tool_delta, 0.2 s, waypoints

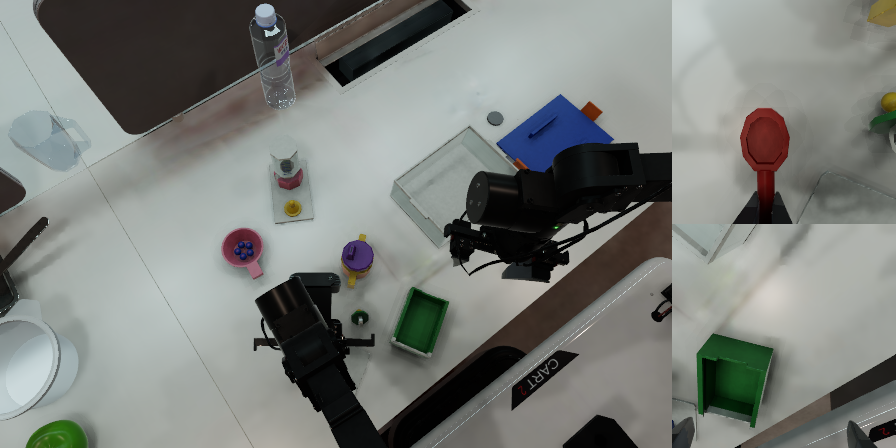R 219 644 186, -15 98 -11, 97 12 -22, 76. L -29 727 94, 0 97 23, 100 0 0, 7. Camera 772, 0 93 37, 100 0 0

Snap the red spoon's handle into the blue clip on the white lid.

R500500500500500500499 L468534501491502533493
